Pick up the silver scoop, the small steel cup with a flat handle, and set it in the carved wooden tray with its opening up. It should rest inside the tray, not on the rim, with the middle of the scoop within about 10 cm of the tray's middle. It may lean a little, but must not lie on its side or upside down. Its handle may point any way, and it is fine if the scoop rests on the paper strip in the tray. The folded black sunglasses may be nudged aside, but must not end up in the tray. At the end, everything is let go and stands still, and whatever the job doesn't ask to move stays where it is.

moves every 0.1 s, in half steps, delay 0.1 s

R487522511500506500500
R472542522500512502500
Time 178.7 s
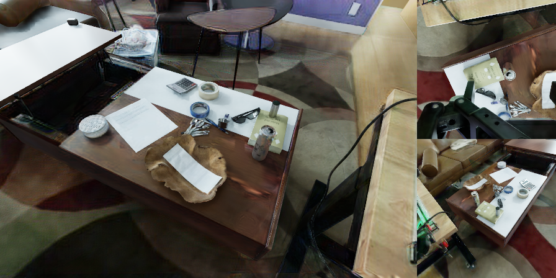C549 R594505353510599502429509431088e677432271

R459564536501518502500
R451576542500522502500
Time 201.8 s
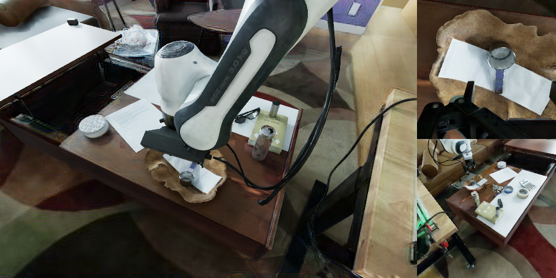C549 R485631343501600499405501532088e560480320

R496504501
R496502501
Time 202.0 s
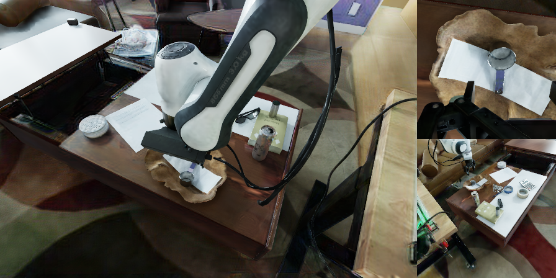C549 R485631343501600499405501532088e559480320

R496500501
R496500501
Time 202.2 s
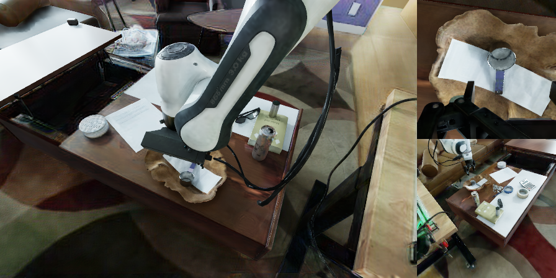C549 R485631343501600499405501532088e559480320

hold
hold
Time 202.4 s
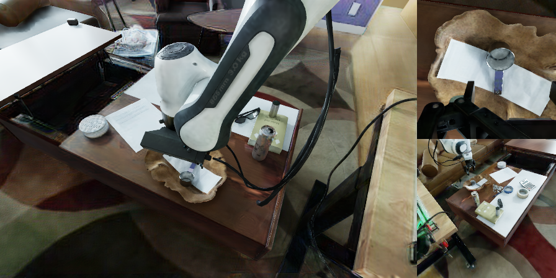C549 R484631343500600499405500532088e559480320

hold
hold
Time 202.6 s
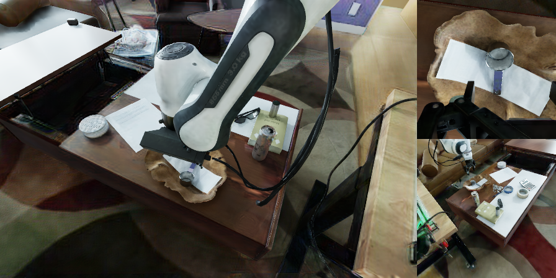C549 R484631343500600499405500532088e559481320

hold
hold
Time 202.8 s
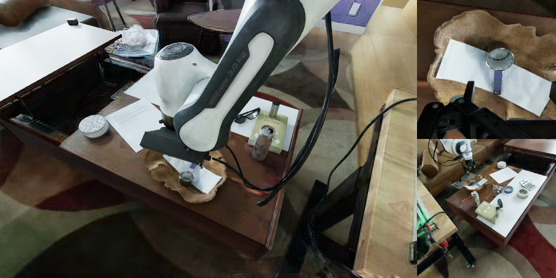C549 R484631343500600499405500532088e559481320

hold
hold
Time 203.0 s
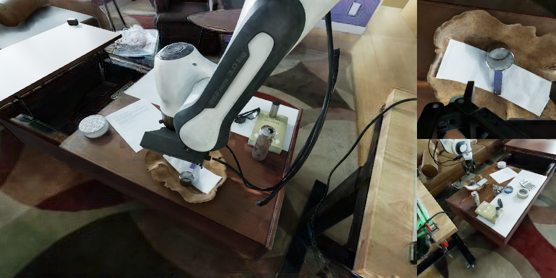C549 R484631343500600499405500532088e559481320

hold
hold
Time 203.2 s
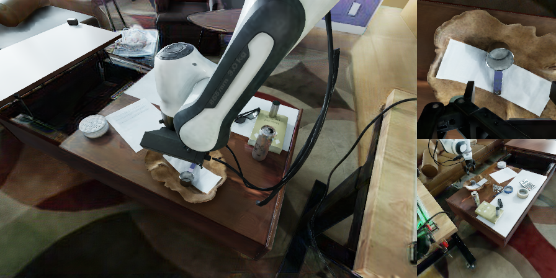C549 R484631343500600500405500532088e559481320

hold
hold
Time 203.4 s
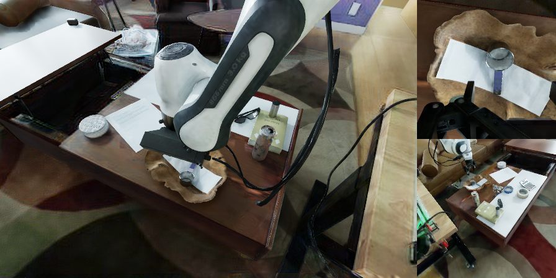C549 R484631343500600500405500532088e559481320

hold
hold
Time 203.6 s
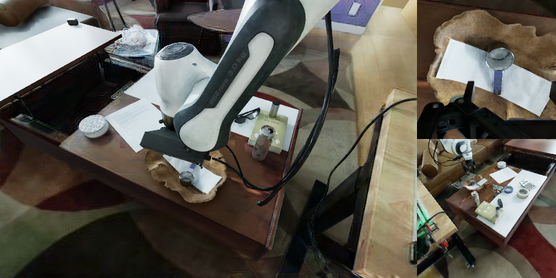C549 R484631343500600500405500532088e559481320

done
